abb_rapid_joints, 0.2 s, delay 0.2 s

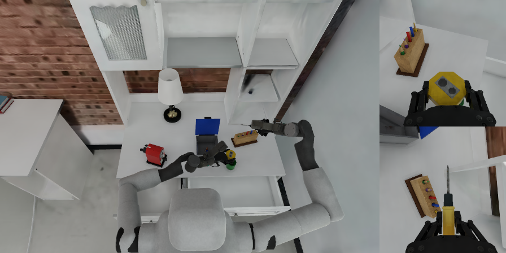R joints 87 73 -71 -87 15 11 64, 540 -365 263, 60 32 -74, 80 -13 59, 20. L joints -57 16 77 -93 -61 24 5, 438 -226 136, 36 -85 -37, -92 -39 0, 54. Camera -96 25 1195, 57 -2 -82, -2 -100 1
T_ROB_R: MoveAbsJ [87.5,73.4,-71.3,-86.6,15.2,11.2,63.7], vmax, fine, tool0;
T_ROB_R: g_MoveTo 19.6;
T_ROB_L: MoveAbsJ [-57.4,16.3,77.4,-92.5,-61.2,24.3,5.0], vmax, fine, tool0;
T_ROB_L: g_MoveTo 54.0;

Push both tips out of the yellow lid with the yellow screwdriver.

T_ROB_R: g_MoveTo 0.0;
T_ROB_L: MoveAbsJ [-53.4,11.5,78.1,-87.7,-56.6,22.5,5.0], vmax, fine, tool0;
T_ROB_L: g_MoveTo 13.7;
